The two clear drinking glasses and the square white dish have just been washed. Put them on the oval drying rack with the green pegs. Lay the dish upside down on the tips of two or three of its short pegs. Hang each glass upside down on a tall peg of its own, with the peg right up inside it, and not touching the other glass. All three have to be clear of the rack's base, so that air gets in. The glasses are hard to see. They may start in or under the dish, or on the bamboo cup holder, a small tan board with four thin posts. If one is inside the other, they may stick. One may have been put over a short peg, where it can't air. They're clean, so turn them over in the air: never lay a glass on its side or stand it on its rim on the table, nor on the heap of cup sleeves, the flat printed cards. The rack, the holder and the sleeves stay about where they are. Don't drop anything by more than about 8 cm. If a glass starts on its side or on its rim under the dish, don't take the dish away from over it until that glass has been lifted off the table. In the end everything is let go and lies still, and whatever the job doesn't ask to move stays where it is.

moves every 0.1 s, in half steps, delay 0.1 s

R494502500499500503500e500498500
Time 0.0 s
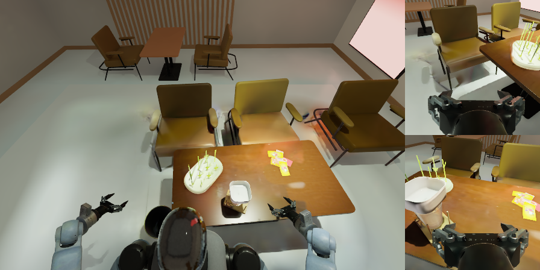C550 R600753334475558577594496533103e588721192 L375754343533560573591501458104e375725201

R476508497497498511500e502492499
R451518493495494523500e501484497
R429524488492492534500e503478497
R414524482490494546500e503472497
R408522478488494552500e505466496
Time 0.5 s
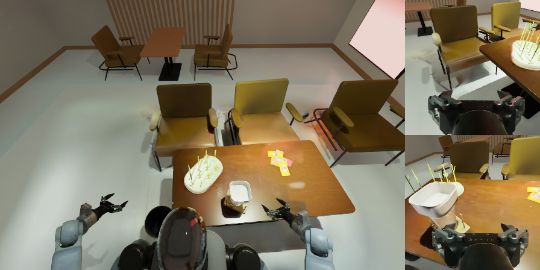C550 R589755332461555574592516536103e589718191 L375754343533560573591501458104e375725201

R405516474486496559500e506460498
R408508471485500564500e506456498
R419500472482504567500e506454498
R432494474481508570500e507454502
R448490477481512570500e508454504
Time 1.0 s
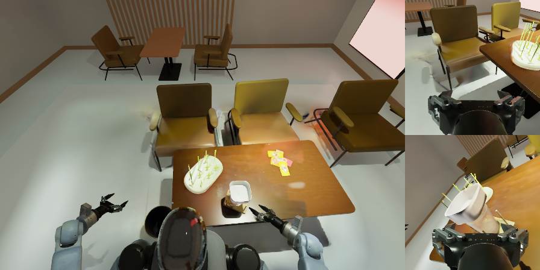C550 R566755327435532569567567532103e590708191 L375754343533560573591501458104e375725201

R468490481480516568500e506456504
R487492485480520561500e506458506
R501498489481522557500e506460506
R510502492481522551500e507464508
R516508492483520544500e507470508
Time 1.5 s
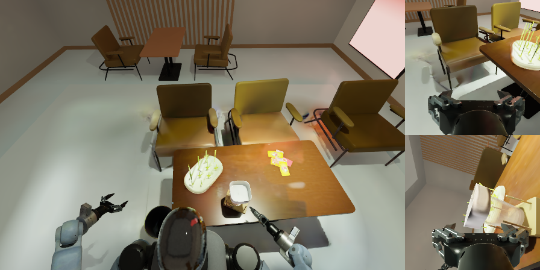C550 R561751324438504579518598509103e591697192 L375754343533560573591501458104e375725201

R521512493486518534500e504476507
R517512494489514525500e504482505
R511508496492508513500e501488504
R503504497496502506500e501494502
hold
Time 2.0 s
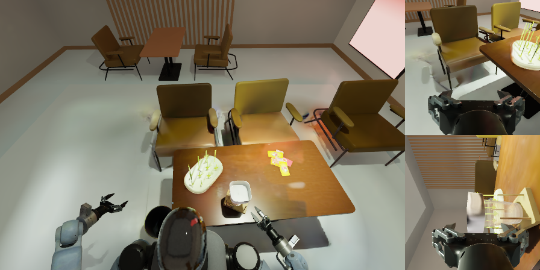C550 R565753323446500584500600500103e592693193 L375754343533560573591501458104e375725201

hold
hold
hold
R495500510500500500475
R488498521500500500475
R483496527502500499481
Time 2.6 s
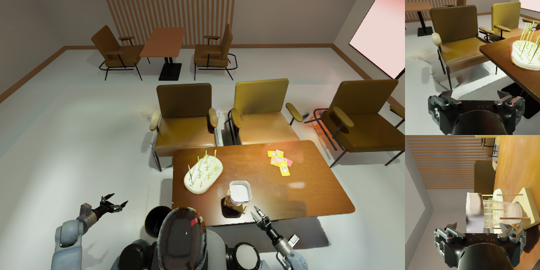C550 R564753324447500585500600500091e593693193 L375754343533560573591501458104e375725201

R481494525502500499495
R485496520
R484494520e515502514
R485496524e518504515
R481496525
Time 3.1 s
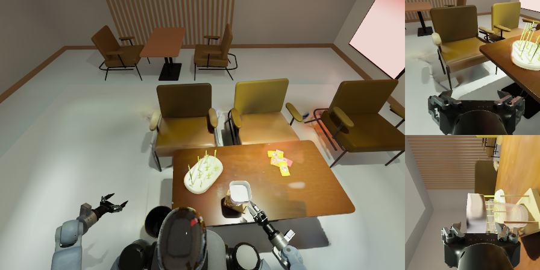C550 R560752330447500585500600500079e596695196 L375754343533560573591501458104e375725201

R483494525
R484496520
R490498509500500500460
R496498501500500500460
R500498500500500500460
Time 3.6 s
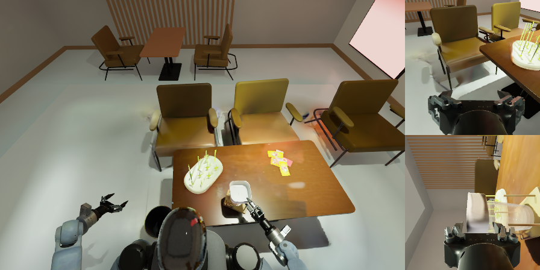C550 R558752334447500585500600500060e599696198 L375754343533560573591501458104e375725201

R500498500500500500460
R500498500500500500460
R500500500500500500460
R500468500
R500436500
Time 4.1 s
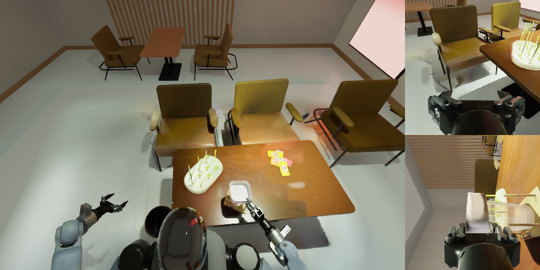C550 R558751334447500585500600500052e599696199 L375754343533560573591501458104e375725201

R499428534
R499442568
R496446583e543530541
R498446583e542534543
R497464549
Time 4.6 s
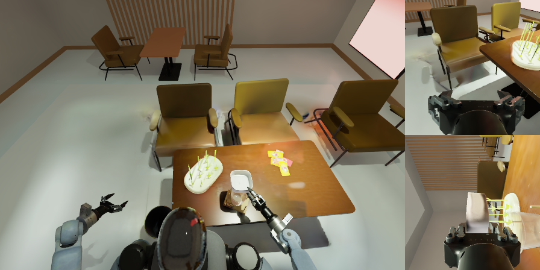C550 R559737347447501585499600499052e601696201 L375754343533560573591501458104e375725201

R499486515
hold
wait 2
R503480535503492501490
R502460569505482503490
R503446585507476502490
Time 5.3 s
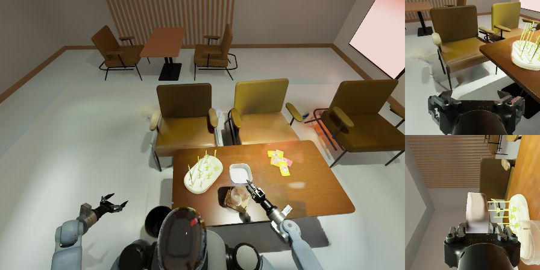C550 R558730357441498581498600501052e608699210 L375754343533560573591501458104e375725201

R509450585507478502490
R511470553533490466490
R509490520562502431490
R505496503570506424490
R502496499570504424490e500502500
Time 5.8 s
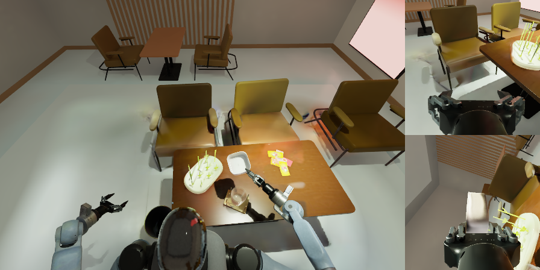C550 R559724368434496575536586536052e616703224 L375754343533560573591501458104e375725201

R499496498572502424490e501500502
R499498498569502422490
R498498501569504422490
R498496501572504424490
R500498500570504424490
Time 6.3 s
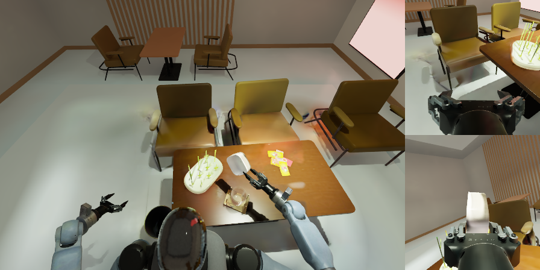C550 R559724368433496574573515567052e616704224 L375754343533560573591501458104e375725201

R500500500570504424490
R500498500570504424490
R500498500570504424490
R502496499570504424490
R502496499570504424490e490550489
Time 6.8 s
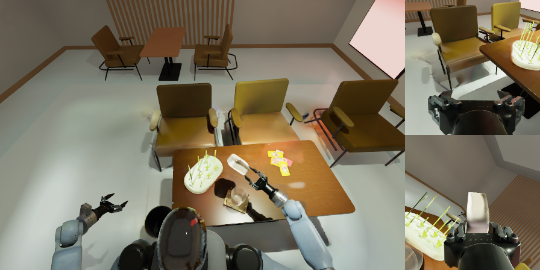C550 R559725368433497574547421539052e616708224 L375754343533560573591501458104e375725201

R502494499572504424490e487562487
R501490502575504421490
R500492500549502450490
R500492500522500482490
hold
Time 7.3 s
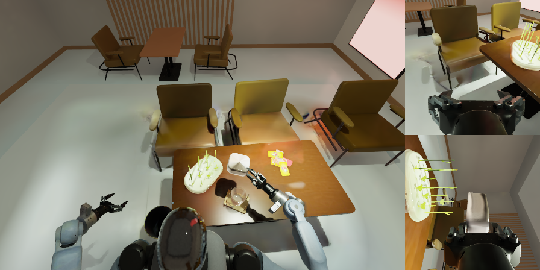C550 R559724368433496574502400497052e614717222 L375754343533560573591501458104e375725201

hold
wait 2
R497502503e503498503
R490506509498496501490e510490518
R480512517499492503490e521480539
R470520525499488504490e530470560
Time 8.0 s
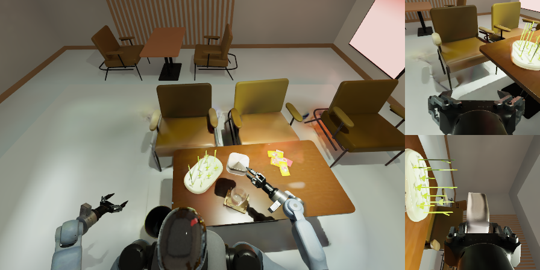C550 R557724370431495572504400497052e616715227 L375754343533560573591501458104e375725201

R462534532497484503490e535460579
R457540535495482504490e534452596
R453548537495480504490e531448612
R451558535494478500490e522442625
R450564533493476498490e511438635
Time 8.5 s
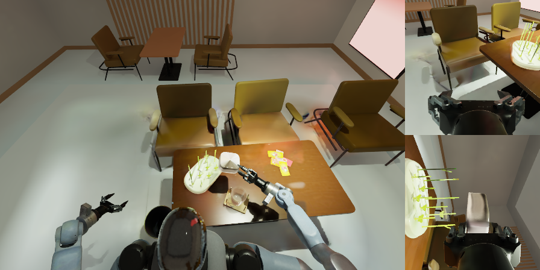C550 R545733378420493559508400500052e622704251 L375754343533560573591501458104e375725201

R449566530493476498490e498440642
R453570524492476494490e484438644
R456566521493476492490e469438643
R459558516495476491490e455442639
R461556511496476489490e445448632
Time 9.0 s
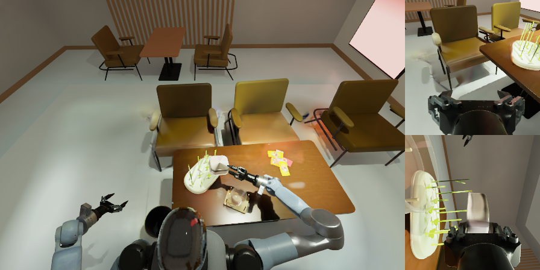C550 R532747383408498540505400507052e618689286 L375754343533560573591501458104e375725201

R467550509498476488490e436454620
R469538508498476488490e432462607
R475532506498478488490e431468592
R477522506501480489490e435474576
R480518504501484491490e444482561
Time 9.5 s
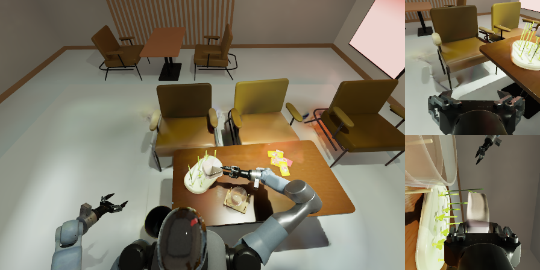C550 R524754385402506521495400507052e603680311 L375754343533560573591501458104e375725201

R486512502500488494490e457488542
R494510500499494496490e474492523
R497506499e490498509
hold
hold
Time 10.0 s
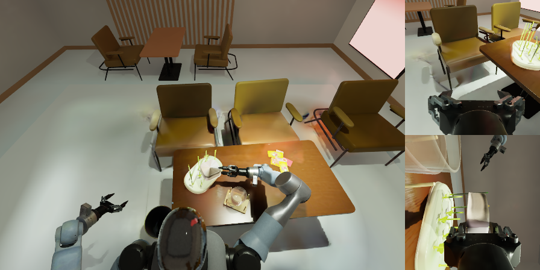C550 R522756385402509516492401507052e596677319 L375754343533560573591501458104e375725201

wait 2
R491508497
R482516496
R475520494
R473520494e508520499
R473518496e511522496
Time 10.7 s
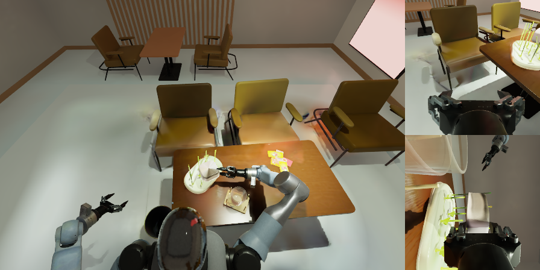C550 R519759385402509516492401507052e595679320 L375754343533560573591501458104e375725201

R478514497
R486520496
R492526496
R495530497
R496528501
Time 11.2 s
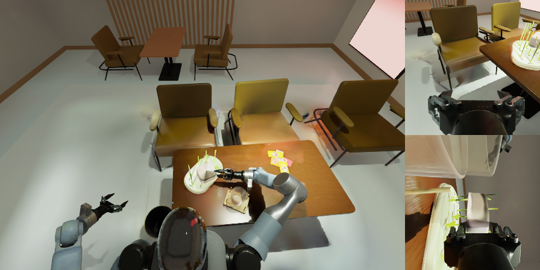C550 R515765384402509516492401507052e596683321 L375754343533560573591501458104e375725201

R496528499e507530502
R496530499e510532499
R498528501
R498530501
R498522501
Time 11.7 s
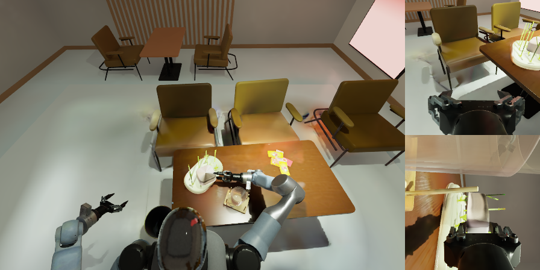C550 R514772383402509516492401507052e596690322 L375754343533560573591501458104e375725201

R498510501502498499523
R500500500502498499523
R498498501502500499521e506504494
R498500501500500500507e506504494
hold
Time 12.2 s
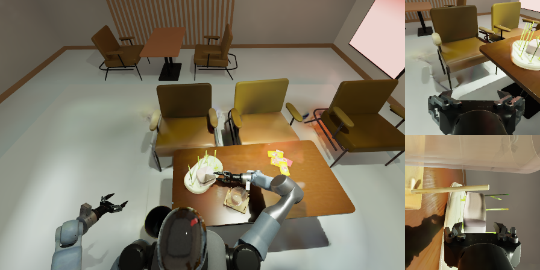C550 R514774384402509516492401507073e596691323 L375754343533560573591501458104e375725201

hold
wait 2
R512498498
R524498496
R533496498
R533498498
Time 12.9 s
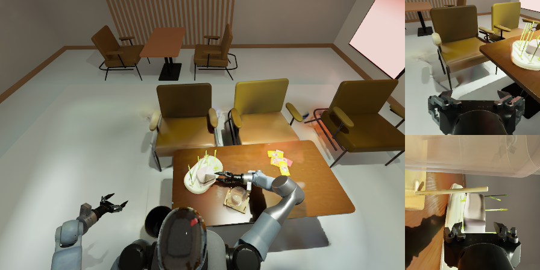C550 R517774382402509515492401507073e598692321 L375754343533560573591501458104e375725201

R533496498
R533496498e520508479
R534496499e522510478
R528496501
R529476499
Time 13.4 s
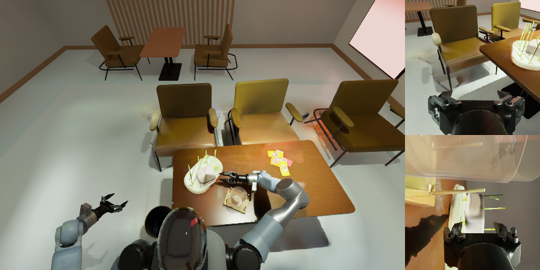C550 R524773381402509515492401507073e602692317 L375754343533560573591501458104e375725201

R535458497
R539446498
R536448494
R522468497
R506488498
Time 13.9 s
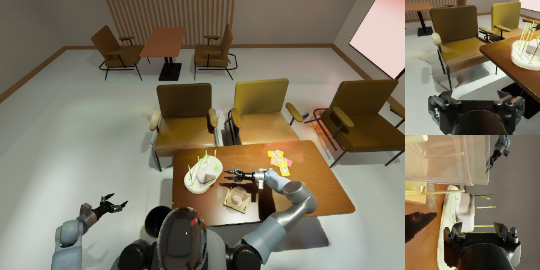C550 R532763381402509515492401507073e605688312 L375754343533560573591501458104e375725201

hold
hold
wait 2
R506500498502500499500e504500494
R518498492510502499500e515502480
R535492484522502497500e527504461
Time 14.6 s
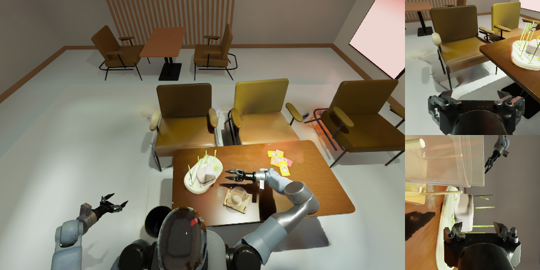C550 R534763380402509516491400504073e608687307 L375754343533560573591501458104e375725201

R549488475532504496500e539508441
R560482470542506494500e546512422
R567482459551506494500e550518403
R568480452556506492500e548524391
R568480444562506490500e543530381
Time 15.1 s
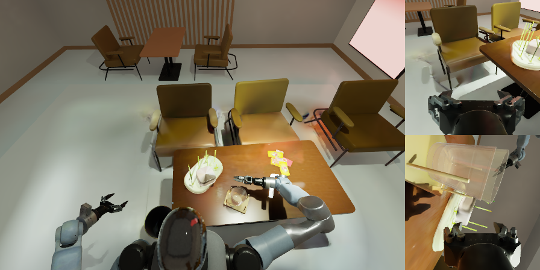C550 R548761371403509522484406471073e617690291 L375754343533560573591501458104e375725201

R564480439566508489500e535538370
R560484434567508486500e525544365
R553488432568506484500e512550365
R545490432568506484500e502556371
R539496432564508483500e491556377
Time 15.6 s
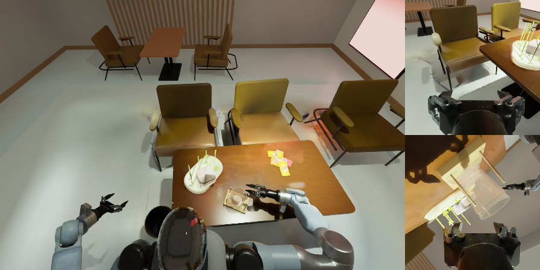C550 R565759353406506533468447421073e623702256 L375754343533560573591501458104e375725201

R529502434559506481500e481558386
R521502443554506480500e476554401
R516502453547504482500e473548418
R510506461537504486500e474542435
R506504473528504489500e478530453
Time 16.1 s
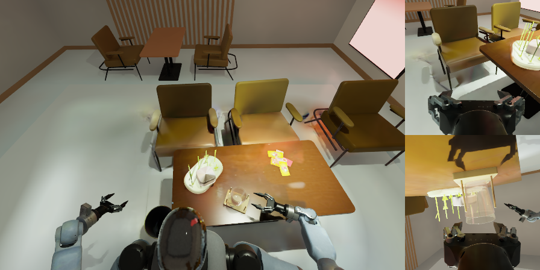C550 R571761339408506540460489409073e619713233 L375754343533560573591501458104e375725201

R503500484516502492500e487518473
R501498496506500498500e495508491
hold
hold
hold
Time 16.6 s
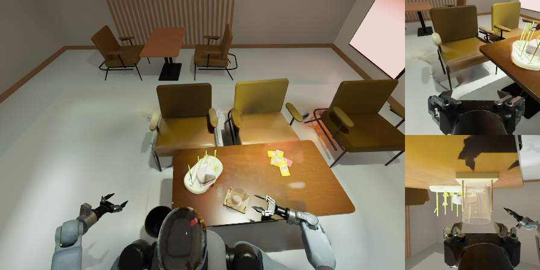C550 R571762336409506541458500409073e616717227 L375754343533560573591501458104e374725202

hold
L503498503e497498503
L514496516503506501500e485494511
L530490532505514503500e470488525
L545486548508520504500e456482540
L558484561510524505500e445476552
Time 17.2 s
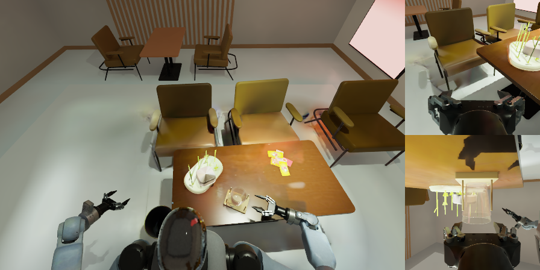C550 R571762336409505541459499409073e616717227 L379752347536558573588503453104e370723206

L578482569512530504500e438470567
L598482573514534504500e434464581
L616480576515536501500e433460596
L636482573515540499500e434458612
L652484566514542498500e439456628
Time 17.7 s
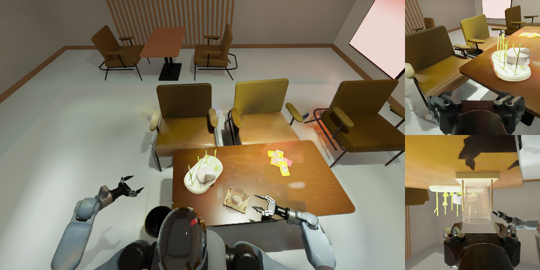C550 R571762336409505541459500409073e616717227 L406746368557549566569515429104e354714229

L667484554515542493500e449454639
L678486542513542489500e462454647
L688492526510542486500e476456657
L693494510508540485500e491458665
L694498493503540484500e508462666
